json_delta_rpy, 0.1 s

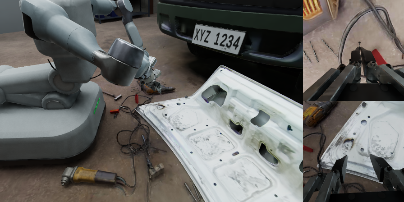R 421 49 268, 35 42 -84, 77 -64 0, 45. L 316 365 83, -6 -7 -100, 15 -99 6, 4. Camera 338 -831 829, 4 81 -58, 100 -5 0

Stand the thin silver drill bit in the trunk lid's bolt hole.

{"right": {"grip": 0.43}, "left": {"position": {"x": 6.7, "y": -8.6, "z": 11.3}, "rotation": {"roll": -0.5, "pitch": -3.3, "yaw": -1.9}, "grip": 0.00}}
